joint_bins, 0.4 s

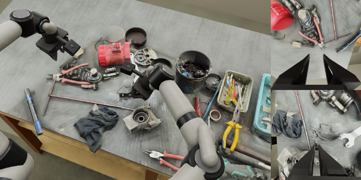R joints -70 28 -60 -84 27 46 -68, 487 -9 49, -15 45 -88, 97 -10 -22, 11. L joints 20 151 40 -99 54 -4 -75, 505 304 137, -1 0 -100, -98 18 1, 41. Camera 4 -191 947, 48 18 -86, 35 -94 0

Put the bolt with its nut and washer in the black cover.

125 126 127 130 122 127 129 0 128 128 128 128 128 128 128 120
